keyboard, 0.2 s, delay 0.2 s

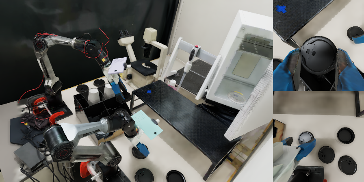R 116 795 594, 40 86 33, 63 -1 -77, 95. L 4 652 823, 59 80 -8, -10 -3 -99, 73. Camera 847, 7 60 80, 99 -12 0

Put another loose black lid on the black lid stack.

L> w1 x5
